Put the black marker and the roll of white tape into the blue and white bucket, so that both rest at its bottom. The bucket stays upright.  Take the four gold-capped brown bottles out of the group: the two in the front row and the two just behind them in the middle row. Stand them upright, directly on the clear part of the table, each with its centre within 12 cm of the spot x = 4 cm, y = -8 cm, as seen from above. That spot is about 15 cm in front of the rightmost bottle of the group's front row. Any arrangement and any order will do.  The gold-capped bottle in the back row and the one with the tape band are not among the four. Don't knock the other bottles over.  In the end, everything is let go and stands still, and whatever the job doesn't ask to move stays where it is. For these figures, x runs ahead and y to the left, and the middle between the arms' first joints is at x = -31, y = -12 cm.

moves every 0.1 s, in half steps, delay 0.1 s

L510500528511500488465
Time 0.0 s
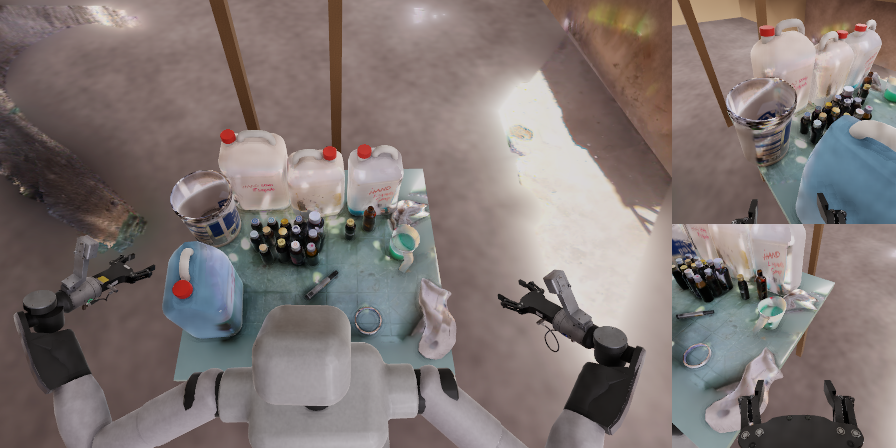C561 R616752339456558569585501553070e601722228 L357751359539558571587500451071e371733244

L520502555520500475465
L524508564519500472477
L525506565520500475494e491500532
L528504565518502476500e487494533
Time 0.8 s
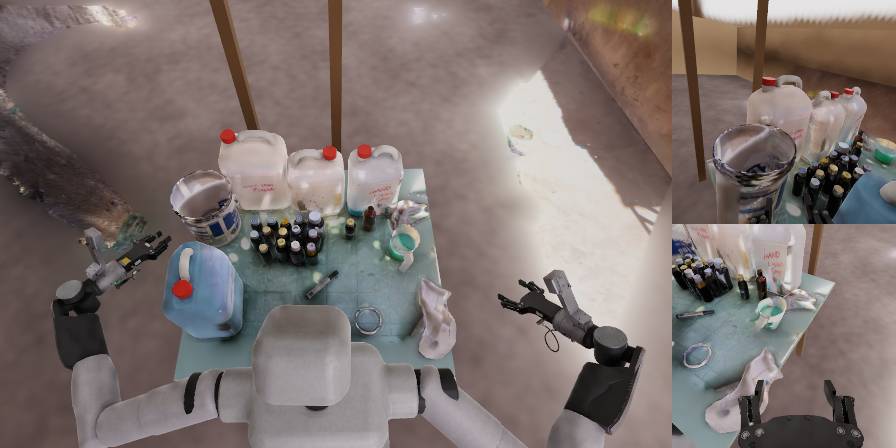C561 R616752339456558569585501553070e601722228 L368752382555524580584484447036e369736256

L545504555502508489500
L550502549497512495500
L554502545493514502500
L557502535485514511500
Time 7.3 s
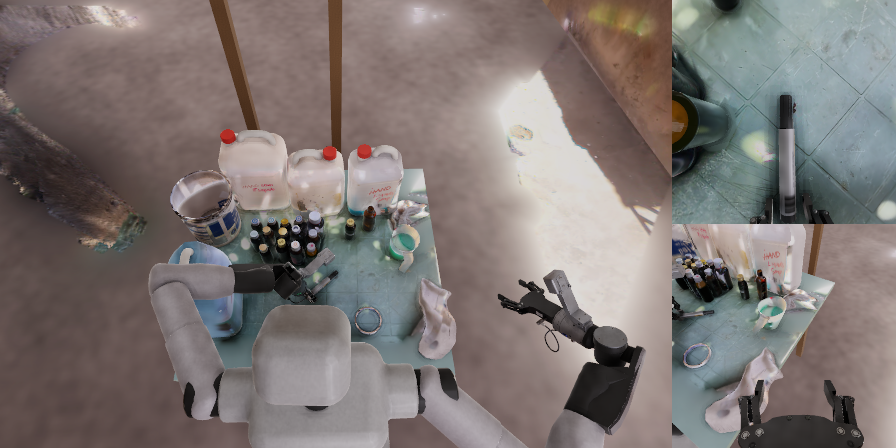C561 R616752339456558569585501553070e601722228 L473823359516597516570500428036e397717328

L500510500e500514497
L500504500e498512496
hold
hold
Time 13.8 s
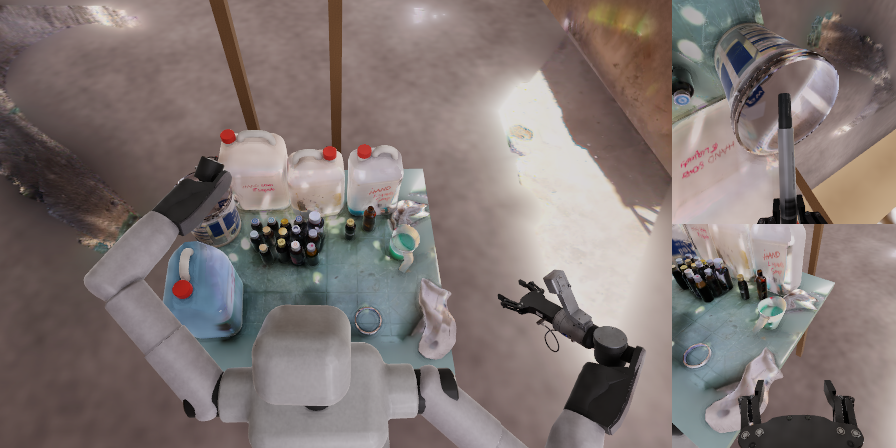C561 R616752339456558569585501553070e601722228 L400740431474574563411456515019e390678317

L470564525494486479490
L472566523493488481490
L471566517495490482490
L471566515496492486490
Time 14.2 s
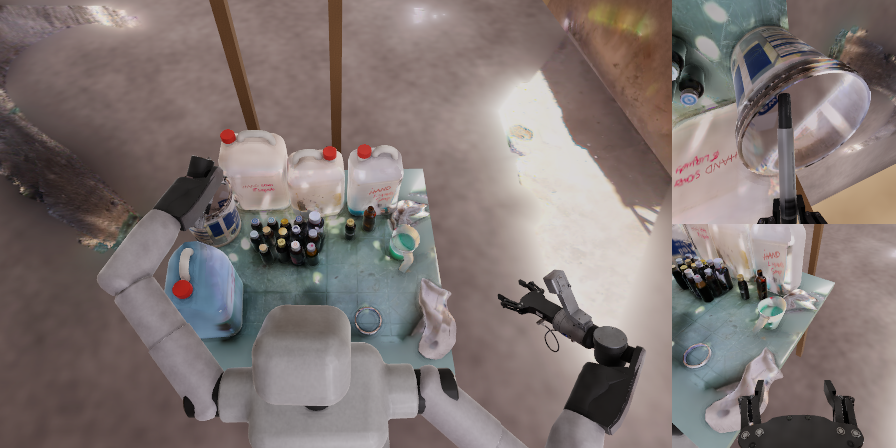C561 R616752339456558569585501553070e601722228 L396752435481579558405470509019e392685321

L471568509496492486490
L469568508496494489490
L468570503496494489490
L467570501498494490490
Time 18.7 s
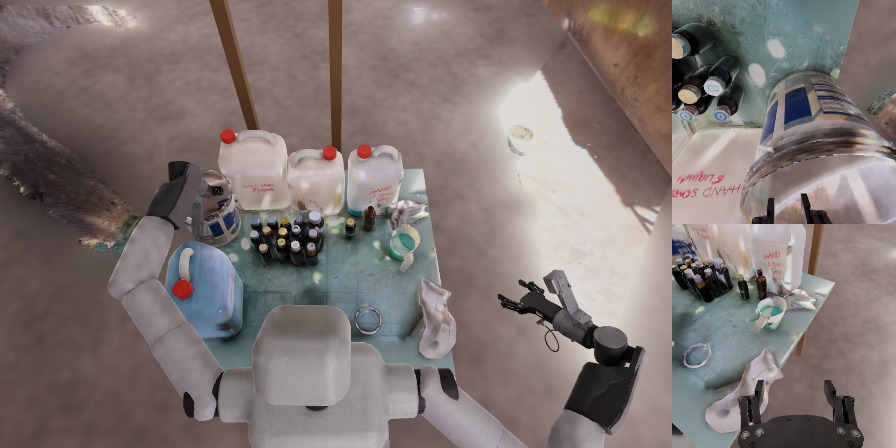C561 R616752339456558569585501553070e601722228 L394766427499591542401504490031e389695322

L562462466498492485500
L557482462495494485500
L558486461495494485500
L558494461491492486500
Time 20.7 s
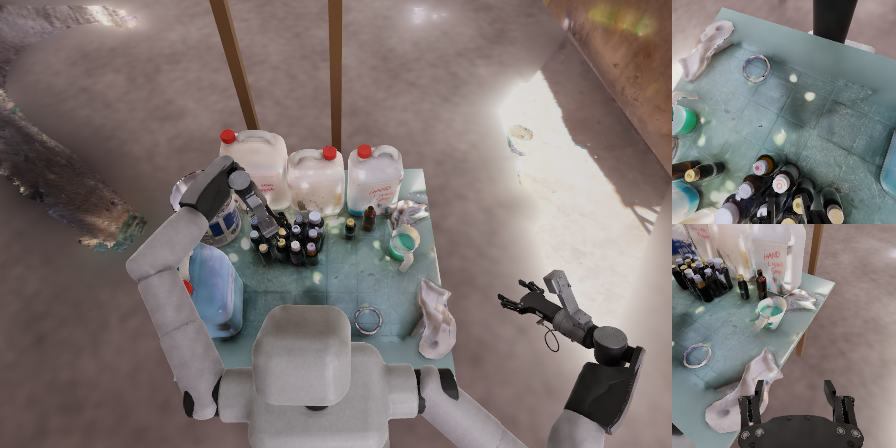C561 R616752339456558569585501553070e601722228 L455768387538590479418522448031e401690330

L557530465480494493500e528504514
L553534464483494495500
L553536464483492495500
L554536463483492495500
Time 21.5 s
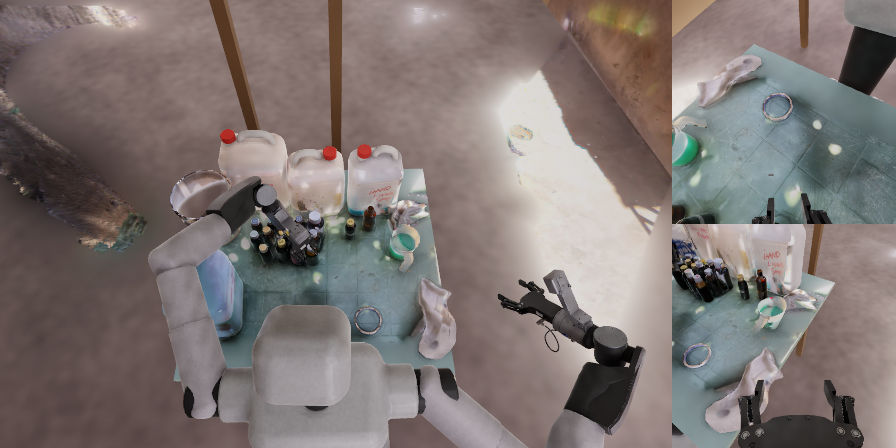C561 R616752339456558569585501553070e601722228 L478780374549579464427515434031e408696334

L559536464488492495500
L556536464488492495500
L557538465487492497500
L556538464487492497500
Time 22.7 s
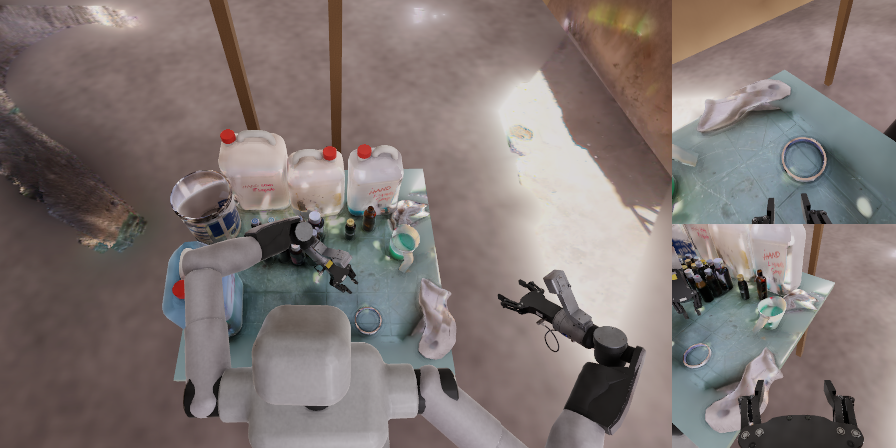C561 R616752339456558569585501553070e601722228 L512802357563567460442506419031e419714338

L557538465490490496500
L552536468493492496500
L542532476494494498500e515544495
L533526481496494499500e509540492
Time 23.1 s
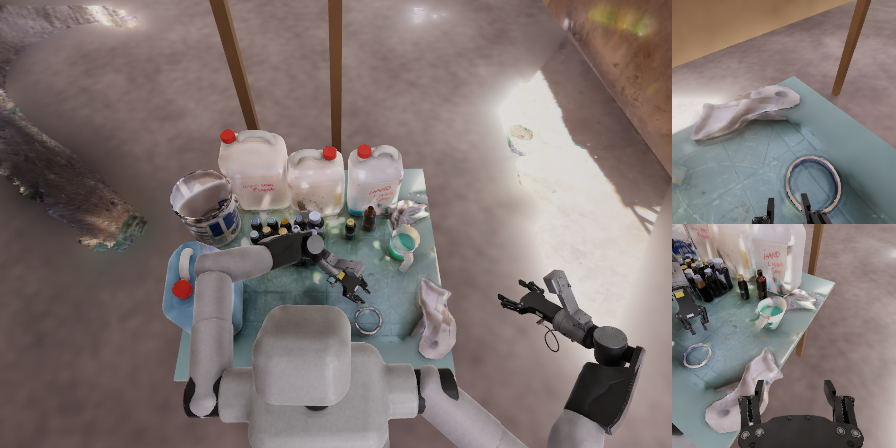C561 R616752339456558569585501553070e601722228 L522809351567563461447503415031e424720338

L521514489496496499500
L518510489497498500500
L519512493498496499500
L519512490
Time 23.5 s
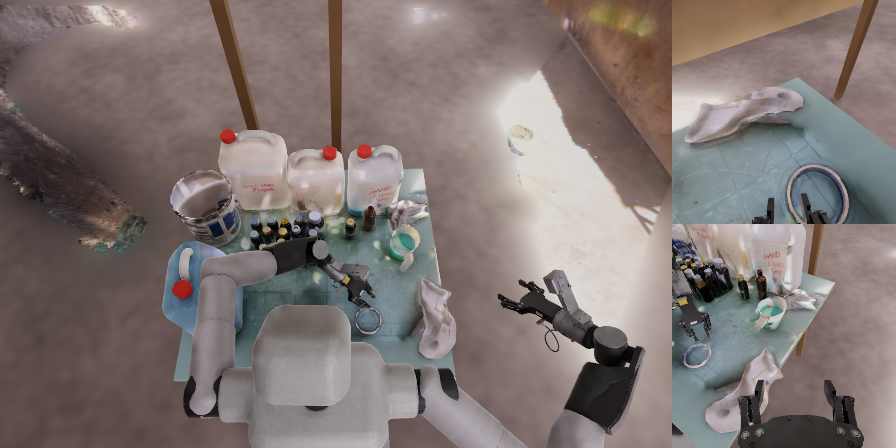C561 R616752339456558569585501553070e601722228 L526812349568563461450501414031e425725337

L515510492497496500500
L512508495
L512508495e501522493
L512508495498498499500e498524493
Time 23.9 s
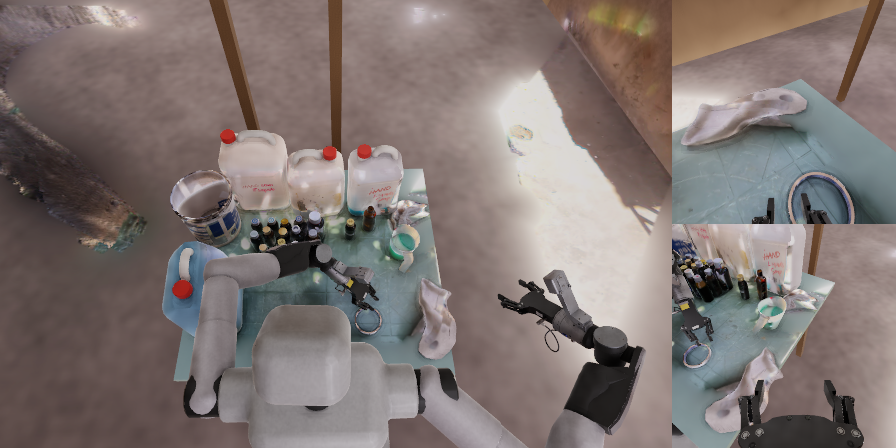C561 R616752339456558569585501553070e601722228 L529814347568562462451501413031e427727337

L512506495497496497500
L507506498
L504504498
hold
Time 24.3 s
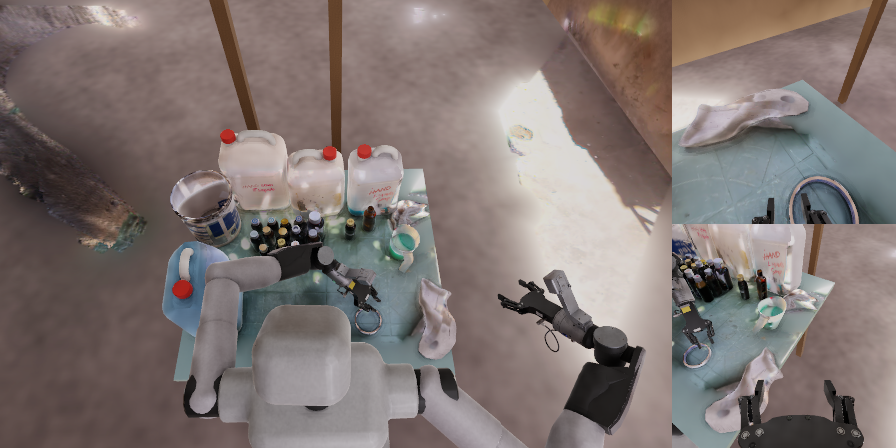C561 R616752339456558569585501553070e601722228 L531815347569562462452500412031e427730336

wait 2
L501514498
L501524498
L501528498
L498518499
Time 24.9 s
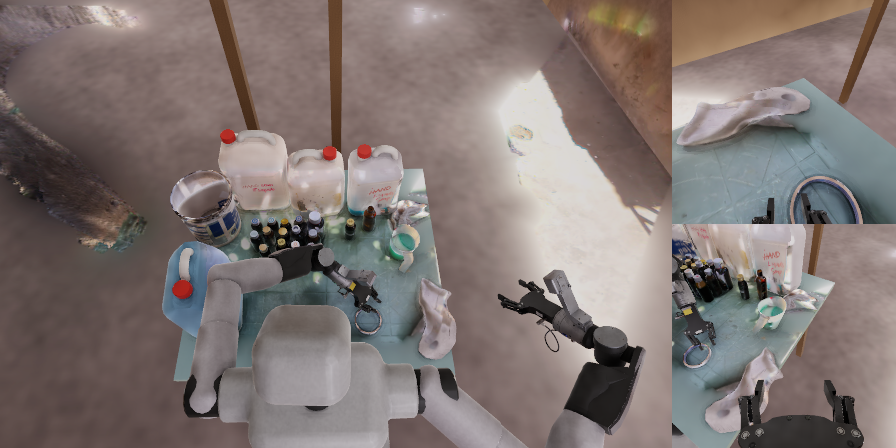C561 R616752339456558569585501553070e601722228 L531818347570561463452500412031e428732335

L498514496
L500514497e499522492
L500518497e501524490
L501512498
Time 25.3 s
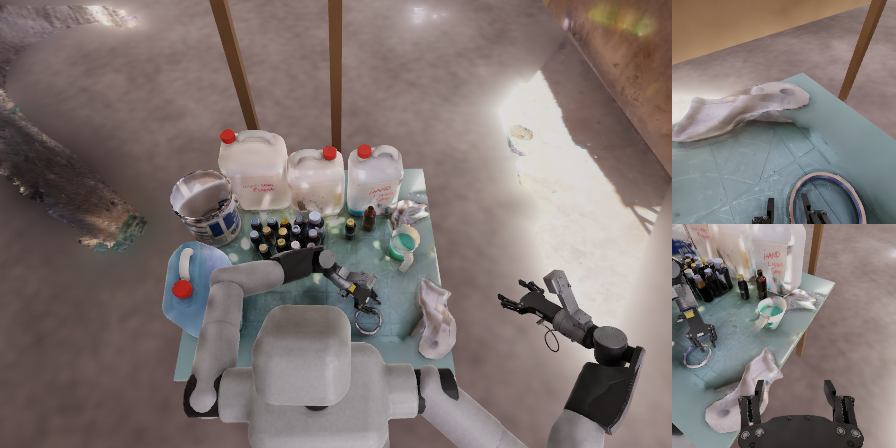C561 R616752339456558569585501553070e601722228 L531821346569562462452500412031e429735334

L499512502
L501510498
L500510497
L500506497
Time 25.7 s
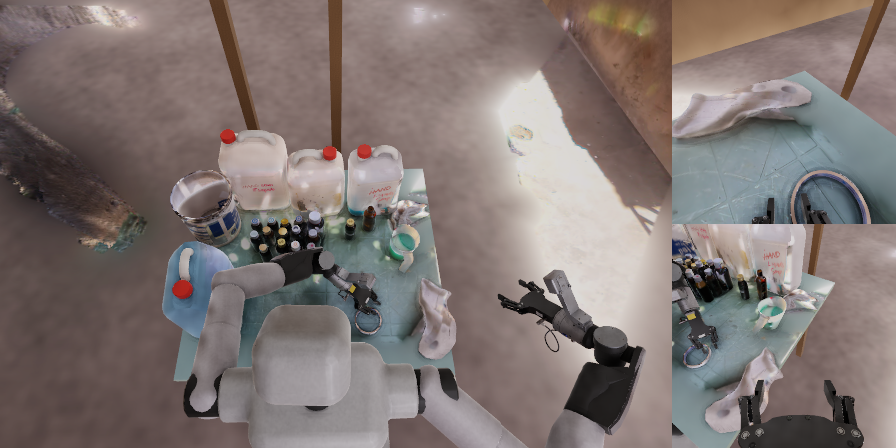C561 R616752339456558569585501553070e601722228 L531823346570561463453500412031e429737333

L498504499
hold
hold
L498502499500500500468
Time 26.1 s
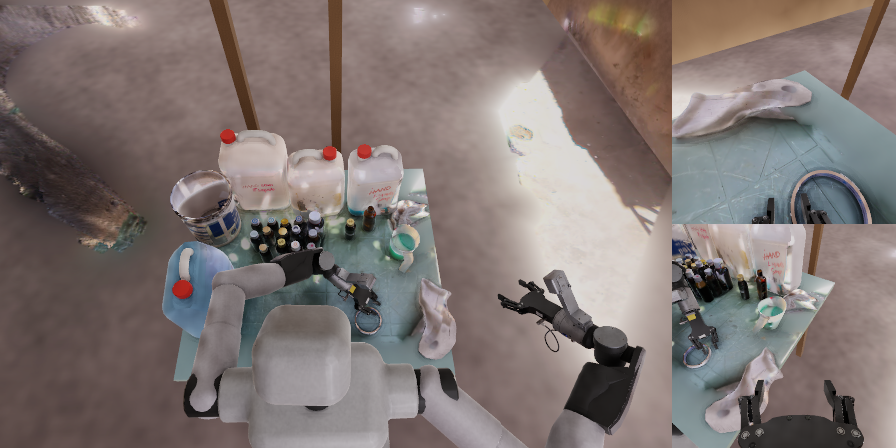C561 R616752339456558569585501553070e601722228 L531824346570561463453500412031e430737333

L498502499500500500468
L498500499500500500480
hold
hold
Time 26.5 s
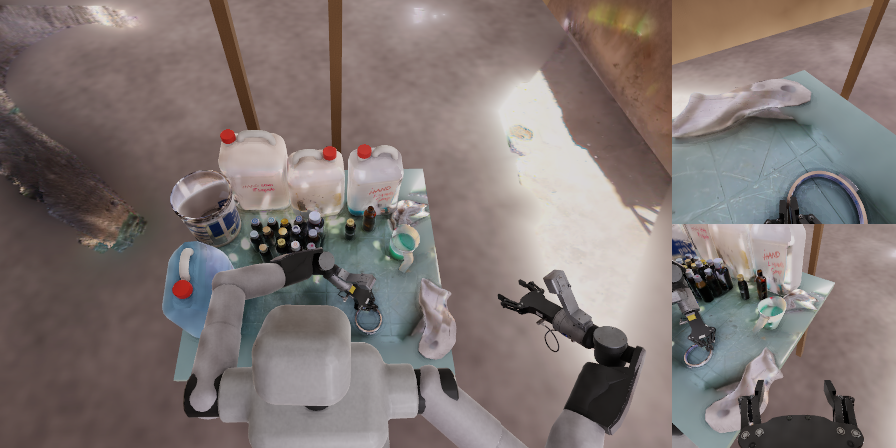C561 R616752339456558569585501553070e601722228 L531824346570561463452500412004e429737333

hold
L499480502
L497458503
L480430517503498503496
L462412531505494507496
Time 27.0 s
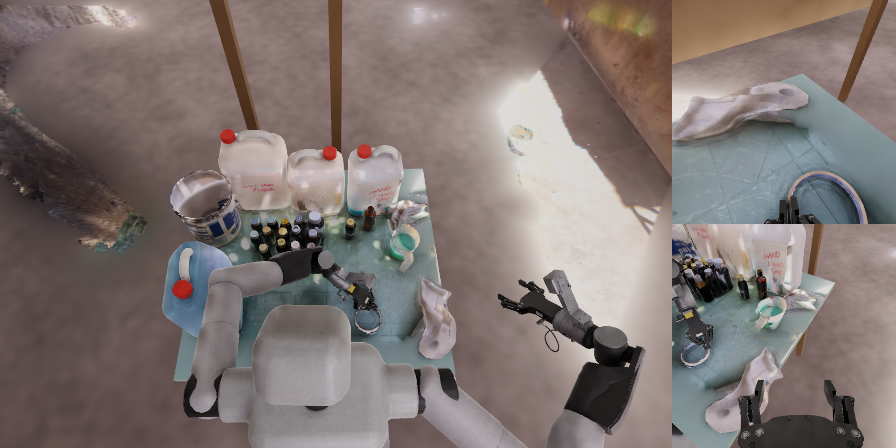C561 R616752339456558569585501553070e601722228 L530819346569562462453499412004e426734334

L441412546509492511496e422440503
L427420553512490513496e420444494
L423424554512488513496
L423426554511488515496
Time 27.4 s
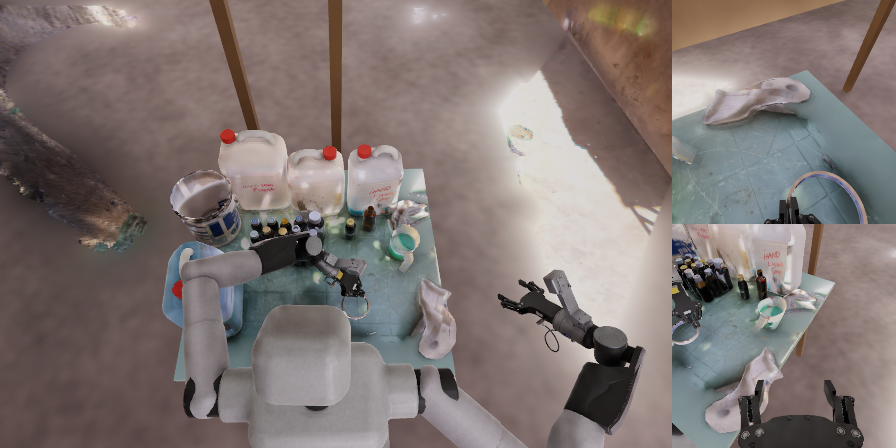C561 R616752339456558569585501553070e601722228 L517804354565570470458500409004e412722335

L423426557512488516496
L423426557512488516496
L423426557512486516496e450452478
L422428559514486518496e455458476
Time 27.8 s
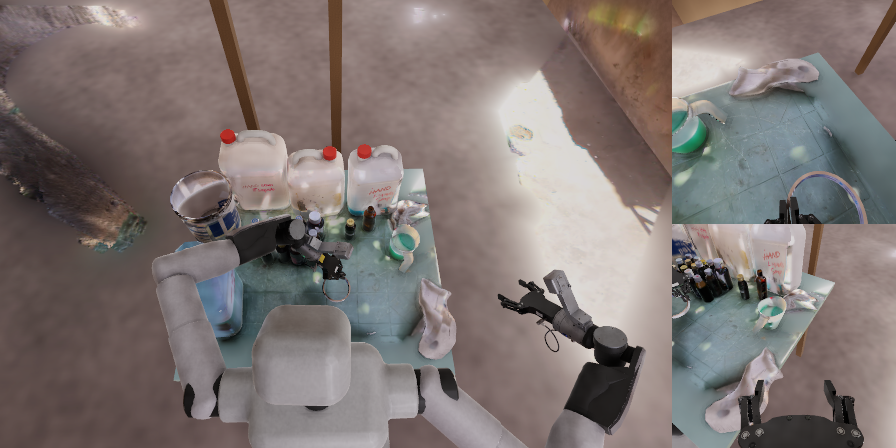C561 R616752339456558569585501553070e601722228 L501791365557580482466502406004e401709332

L426426560514484518496
L426426560513484519496
L426428560513484519496
L427430561514482520496
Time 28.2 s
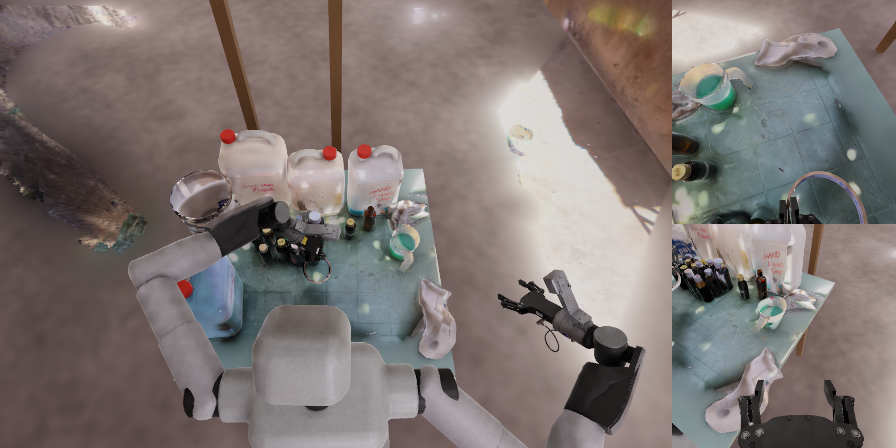C561 R616752339456558569585501553070e601722228 L485778376547588494476506403004e394700327

L438440552512484516496
L448448544509488514496e489478488
L449458540509488514496e494482492
L454456543509488511496
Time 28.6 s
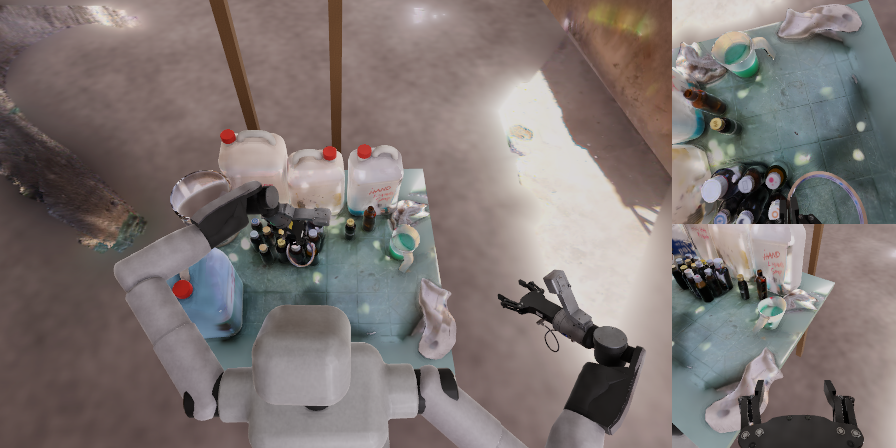C561 R616752339456558569585501553070e601722228 L472768386535593505485511402004e392693325

L450458541508488512496
L446462543508488512496
L446464540508490512496
L443466540509490511496
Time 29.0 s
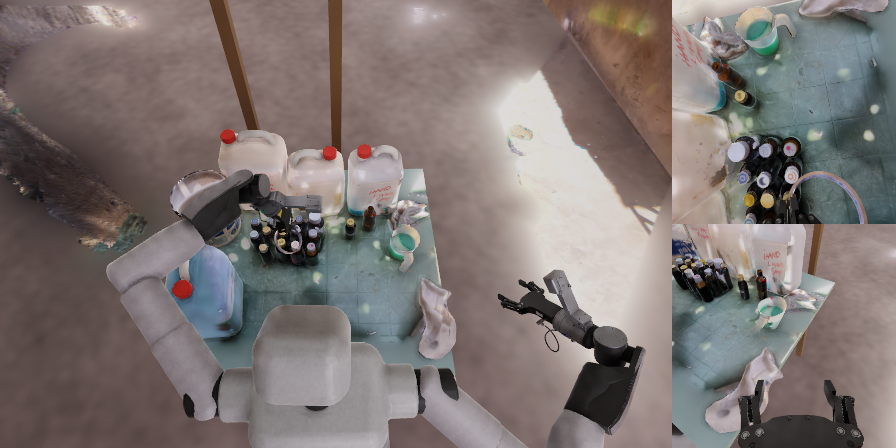C561 R616752339456558569585501553070e601722228 L462760394527596513492515402004e392688323

L443470540508490509496
L442472539508490509496
L440474541508490509496
L440476538506490508496
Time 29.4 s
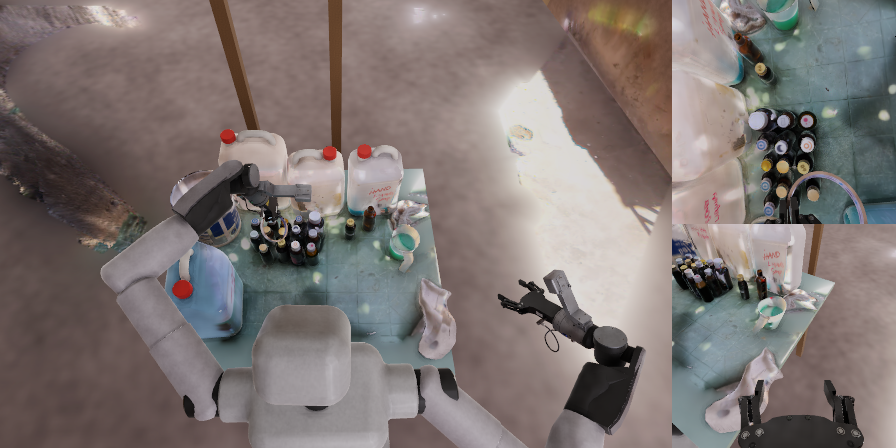C561 R616752339456558569585501553070e601722228 L450755402518596519497520402004e392685322

L439478539506492508496
L439480539506492508496e508478497
L436482539506492508496e508480497
L436482539506492508496
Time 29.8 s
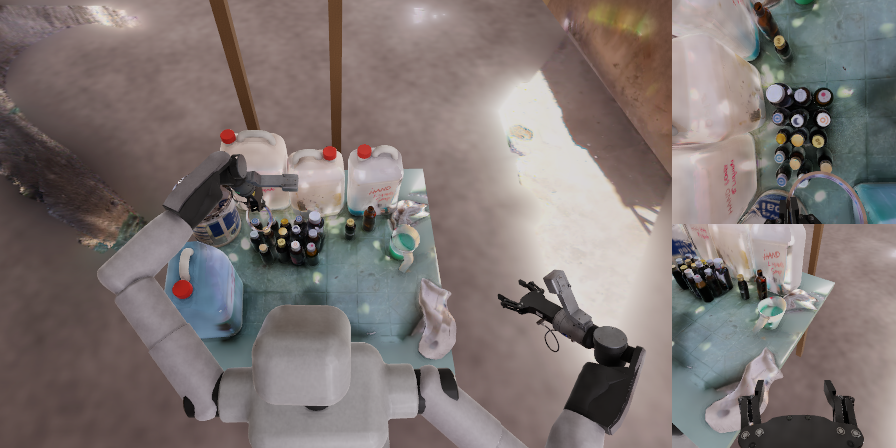C561 R616752339456558569585501553070e601722228 L438752409512596524501524403004e392683321

L436486537505492507496
L437488535505494507496
L436490537506494505496
L436492537506494505496
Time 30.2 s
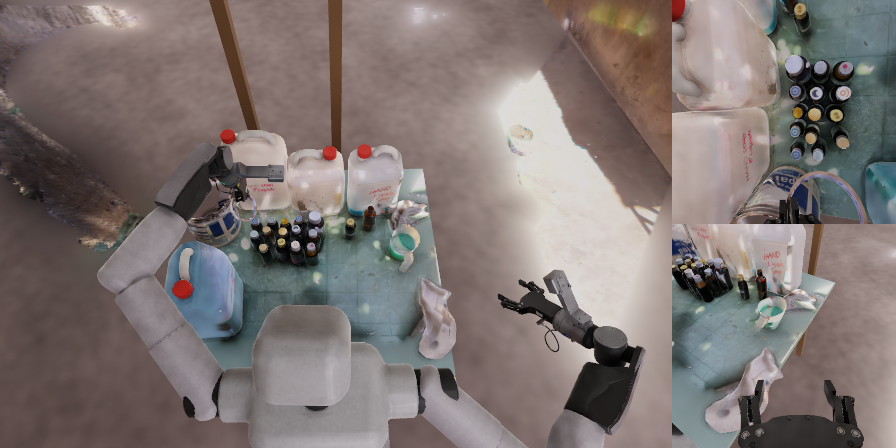C561 R616752339456558569585501553070e601722228 L425749417505596528504528404004e393682321

L436496534505494507496
L437496535503496505496
L437498535505496504496
L436498534505494504496e516502512
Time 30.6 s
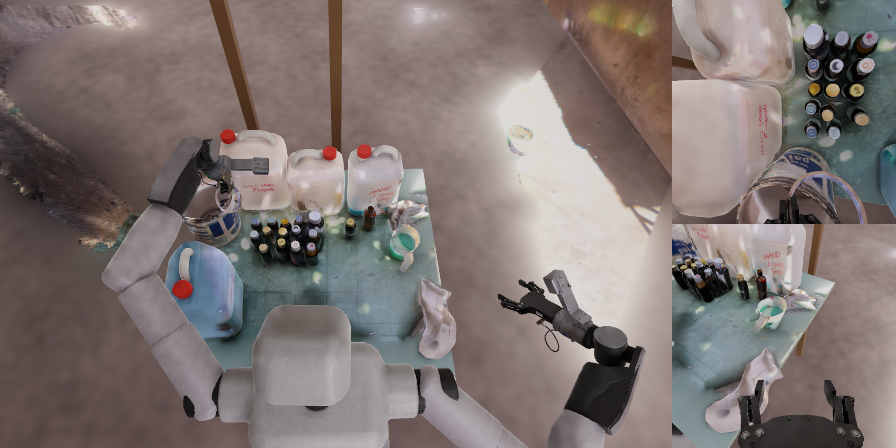C561 R616752339456558569585501553070e601722228 L412748424501595532505532405004e394683323

L462500519e515496508
L466498518502498504496
L466496521503498503496
L462500519
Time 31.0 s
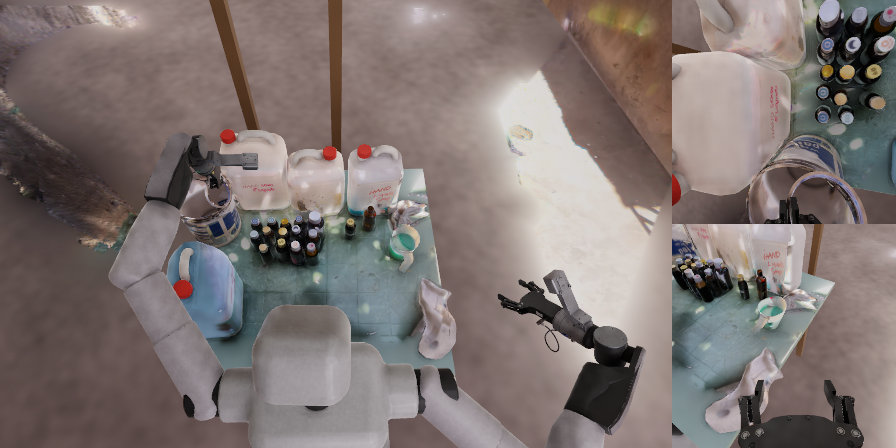C561 R616752339456558569585501553070e601722228 L403747428498594534506534406004e396683324

L478502510
L485500508502498501496
L484500510
L484500510
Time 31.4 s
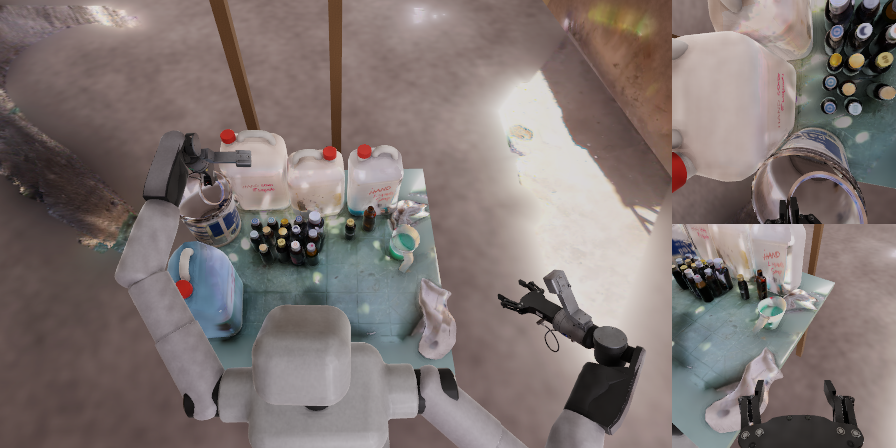C561 R616752339456558569585501553070e601722228 L398747431497594534507535406004e398685326

L486502507502500501496
L489502506
L489500506
L488500508
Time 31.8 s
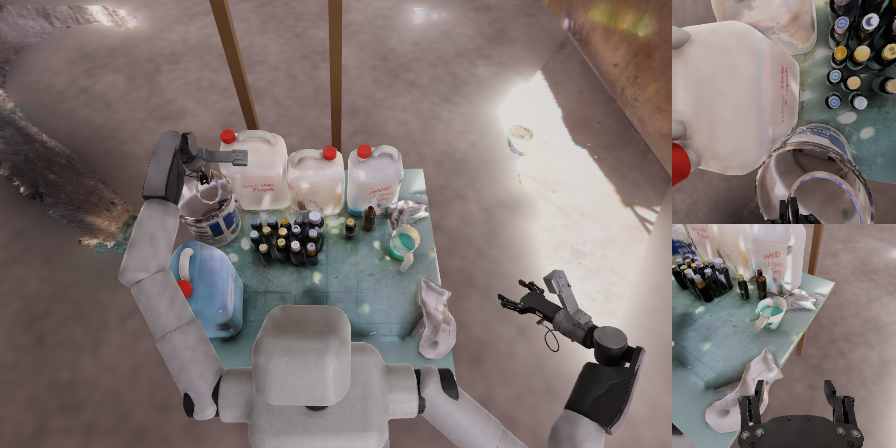C561 R616752339456558569585501553070e601722228 L395748432496593535507535407004e399686327

L491500508502498501496
L495502503
L499500502
hold
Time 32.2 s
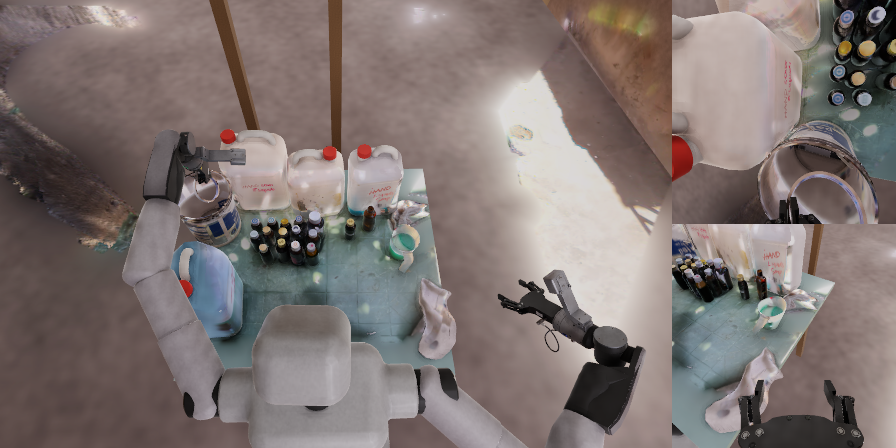C561 R616752339456558569585501553070e601722228 L393748433495593536507536407004e399687328

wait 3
L487522502500494500496
L475546504502490501496
L468562503502488501496
L469564502502488501496
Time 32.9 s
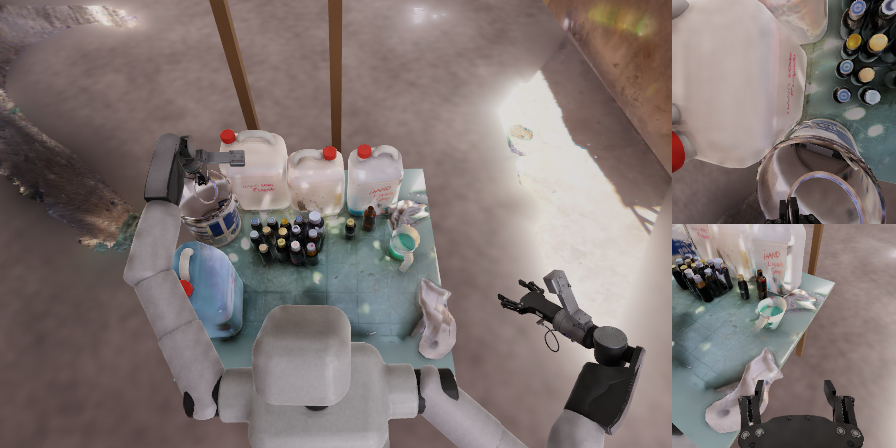C561 R616752339456558569585501553070e601722228 L390753434493593537512537408004e399690328

L475566502502488501496
L479566500502488501496
L482568500502490501496
L484570500500490500496
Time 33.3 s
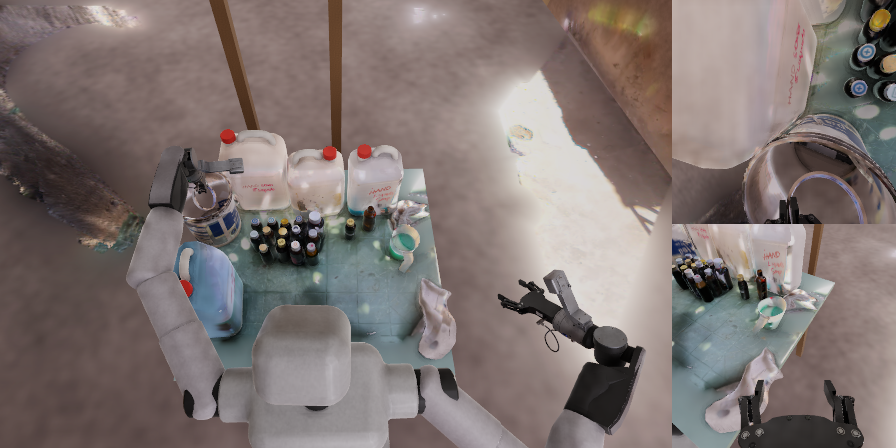C561 R616752339456558569585501553070e601722228 L385765435489592538519540410004e398695329

L487570499500490500496
L490568502502490501496
L496568502502492501496
L500568500502494501496
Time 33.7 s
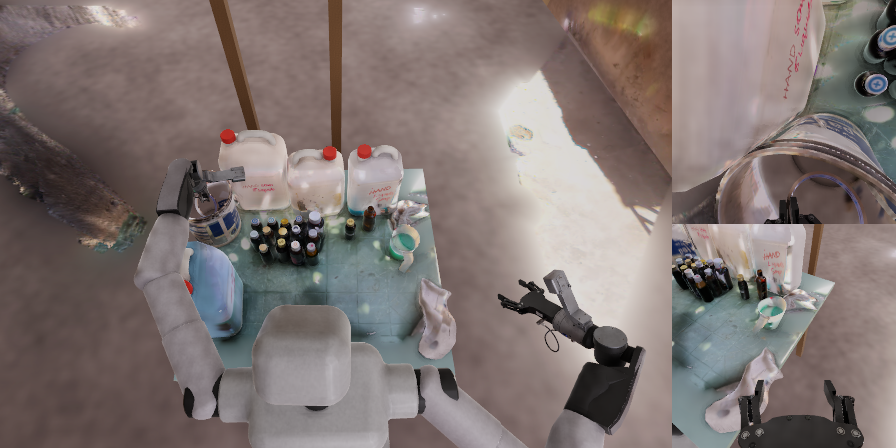C561 R616752339456558569585501553070e601722228 L382778436485591538524541412004e399702330

L503570500502494501496
L504564501500494500496
L506544500
L504534501500498500496
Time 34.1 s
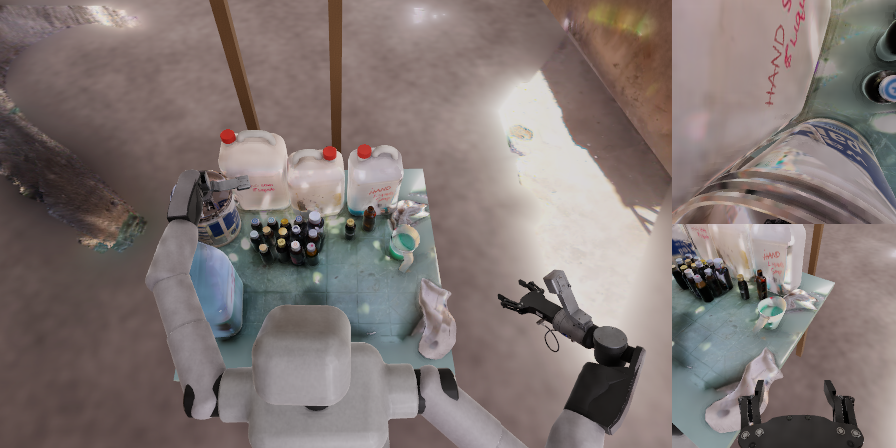C561 R616752339456558569585501553070e601722228 L382791436483591538527542413004e401709332

L503530503502496501496
L507532501
L507524501
L504520501
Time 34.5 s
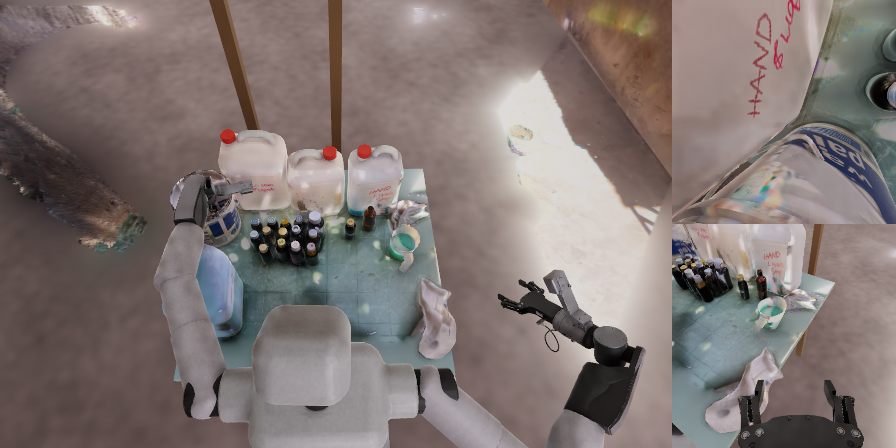C561 R616752339456558569585501553070e601722228 L382797436481590538529542414004e404713333

L504516501
L504516501
L504514501500498500496
L503514500
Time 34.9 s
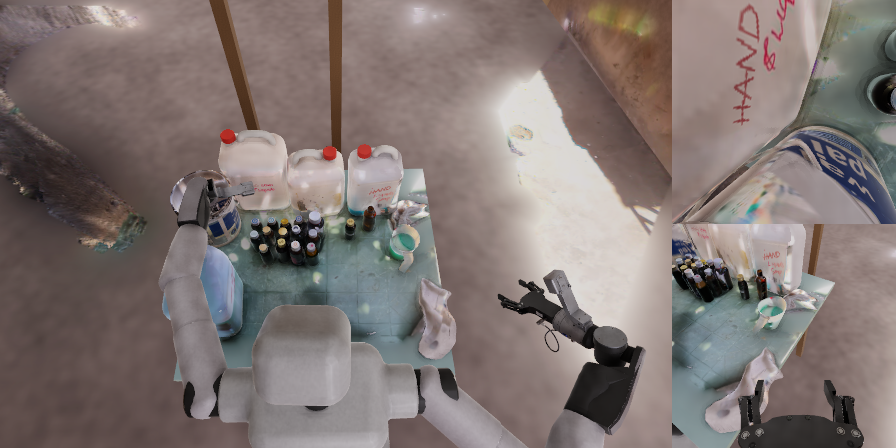C561 R616752339456558569585501553070e601722228 L383800436481590538529542414004e405716333

L504512501e501516498
L503510500
L508508499
hold
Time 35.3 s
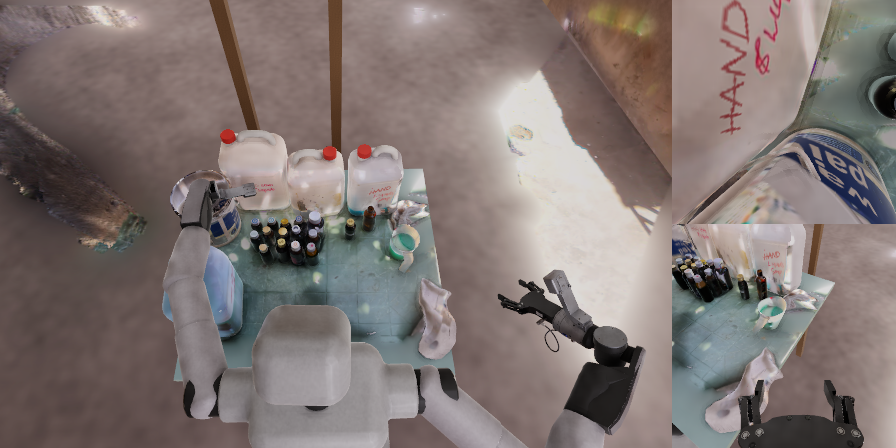C561 R616752339456558569585501553070e601722228 L383802436480590538529542414004e406718333

hold
hold
L500500500500498500537
L500500500500498500537
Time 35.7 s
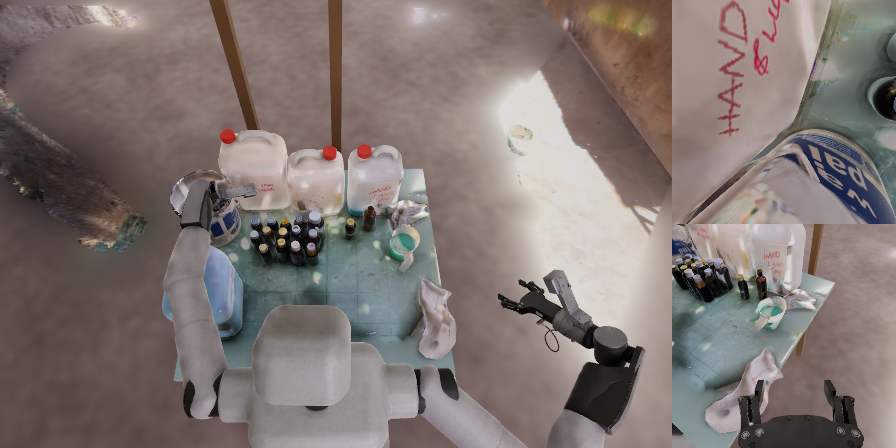C561 R616752339456558569585501553070e601722228 L383802436480590538529542414008e406718333

L502500501500500500529
L502500501500500500509
hold
hold
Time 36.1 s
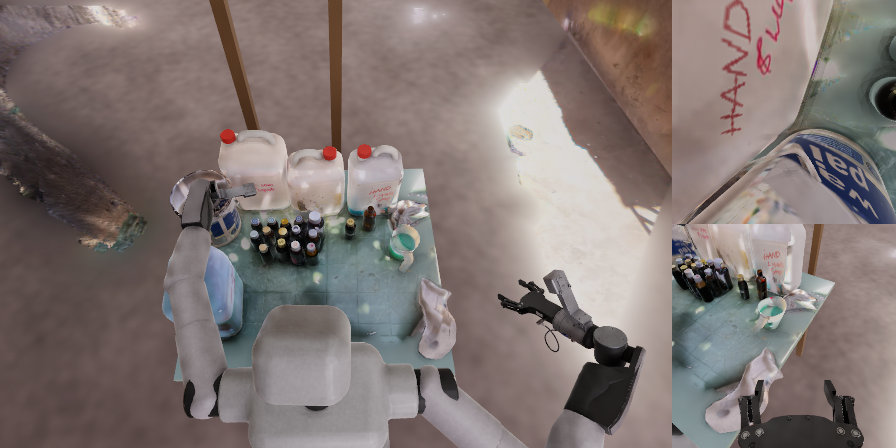C561 R616752339456558569585501553070e601722228 L383802436480590538530543414040e407718334

hold
hold
L501466493497504492500
L502434486492506485500
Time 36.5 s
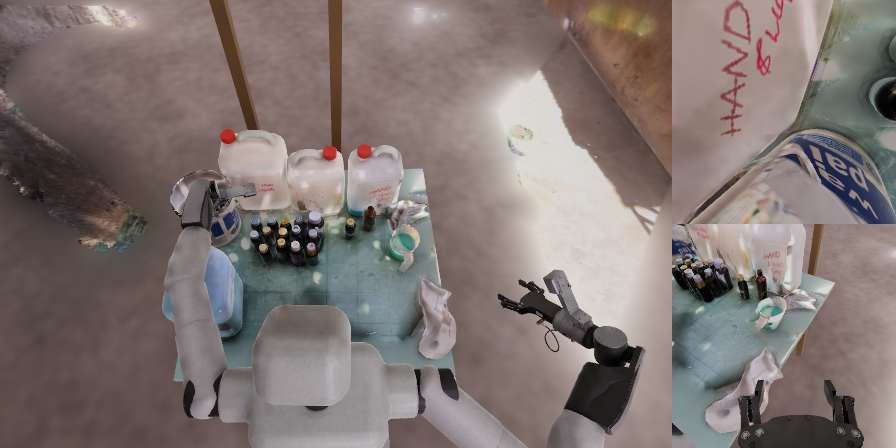C561 R616752339456558569585501553070e601722228 L384802436482591537529541414040e406717333

L496398486492506482500
L503388484492508479500
L512386481492508479500
L514388478492506482500
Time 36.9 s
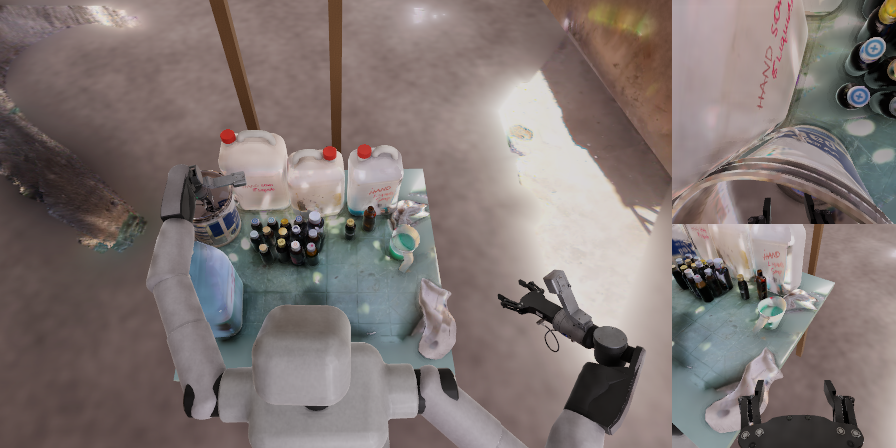C561 R616752339456558569585501553070e601722228 L385784431496595530530529409040e400708331

L528394474493504483500
L539400471495504485500
L549422469495502490500
L553440470
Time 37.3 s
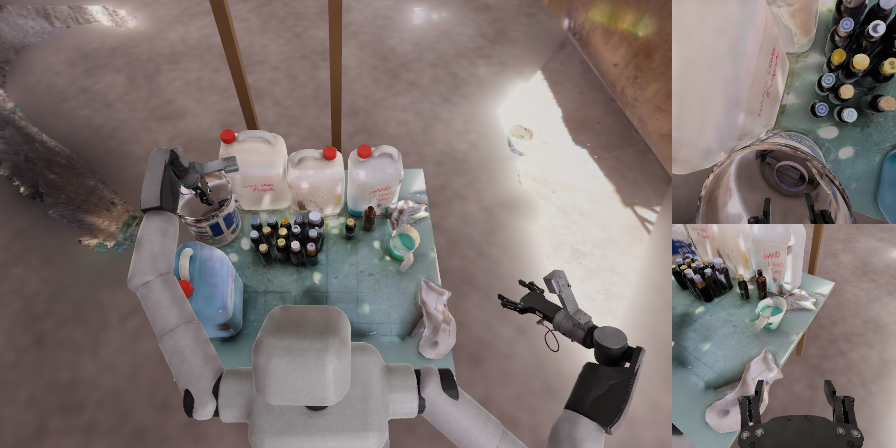C561 R616752339456558569585501553070e601722228 L392765425508597524530520407040e395697328

L559466467498500499500
L558480468
L557500465499498502500
L556508464497498500500
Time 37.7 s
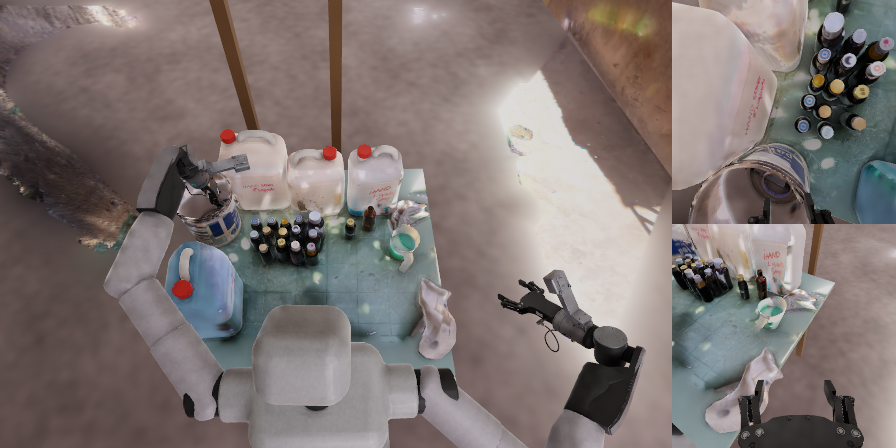C561 R616752339456558569585501553070e601722228 L403759418508597523532519407040e390691322

L554522463496500499500
L549528466497498497500
L546536463495498496500
L543542463494500495500
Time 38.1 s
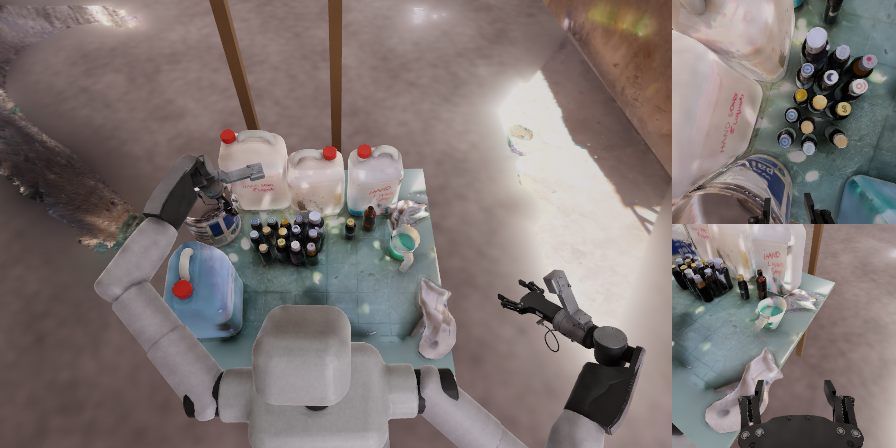C561 R616752339456558569585501553070e601722228 L414764411509597520534516408040e387691319

L539548465494500495500
L536550465494500495500
L535554464492500493500
L533554465492500493500
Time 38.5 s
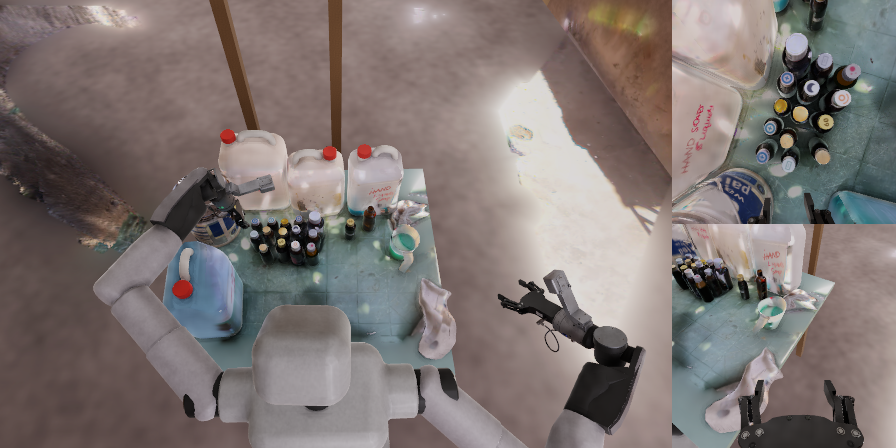C561 R616752339456558569585501553070e601722228 L422773405513598517535511407040e385694318

L529556467493500496500
L526552470494500495500
L519534479495500496500
L512530484495498496500
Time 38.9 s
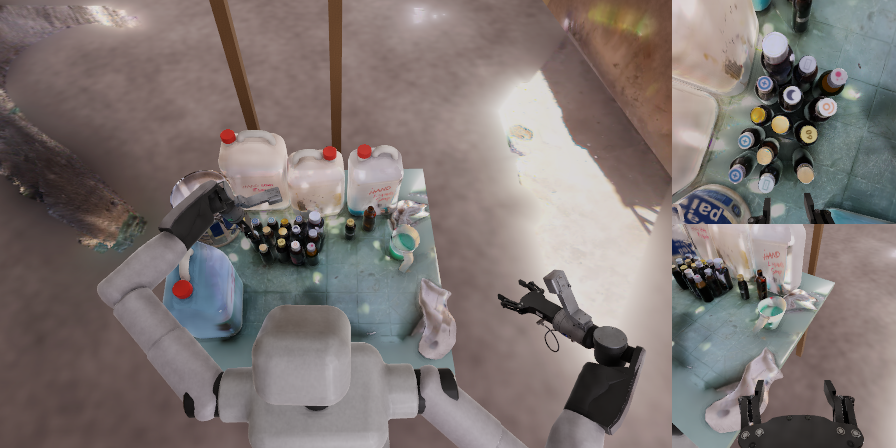C561 R616752339456558569585501553070e601722228 L427783399517598512536506407040e384699318

L513528485
L513530482497500497500
L509520487
L507516492498500499500
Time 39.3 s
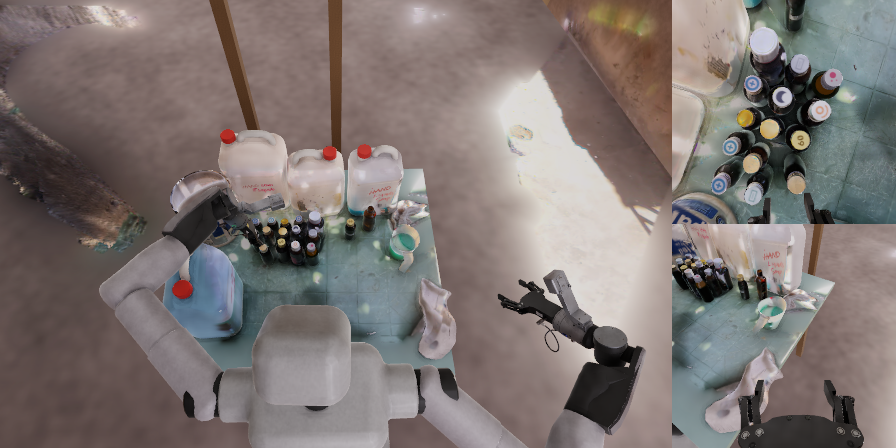C561 R616752339456558569585501553070e601722228 L430788396519598510537503407040e383701318

L507514492497500497500
L507514492
L505512494
L504510495
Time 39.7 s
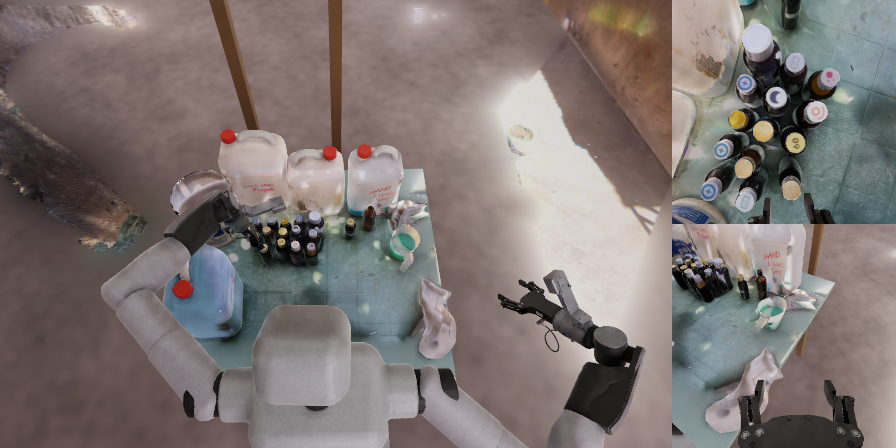C561 R616752339456558569585501553070e601722228 L431791395520598509537501407040e383703319

L507510492498500499500
L505512494
L503508497
L503504497
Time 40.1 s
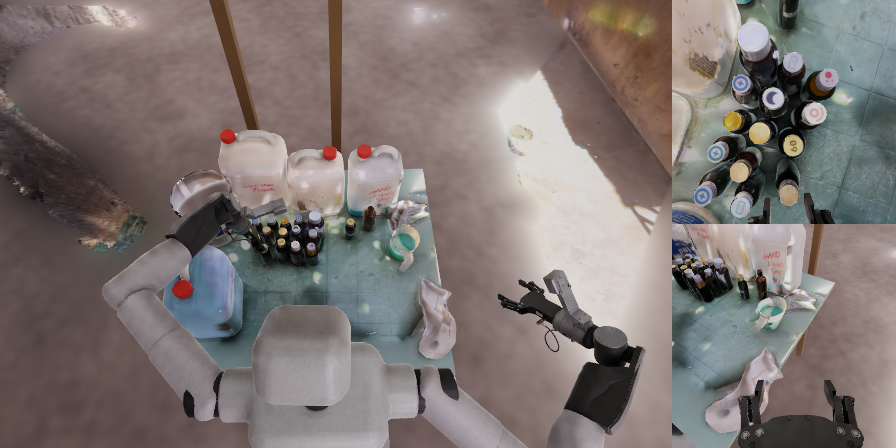C561 R616752339456558569585501553070e601722228 L432793394520598509537500407040e383704319

hold
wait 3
L500514500
L500526497
L500528497
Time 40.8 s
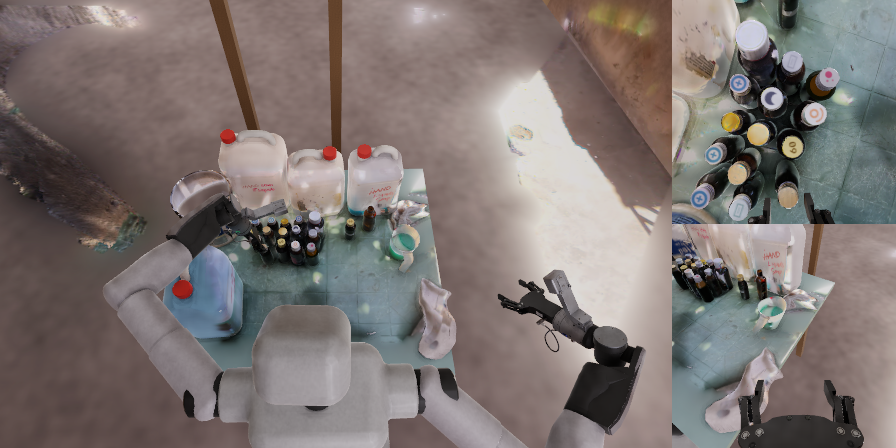C561 R616752339456558569585501553070e601722228 L432794394520598509537501407040e383704319

L498524499
L500518500
L500516500
L500512500
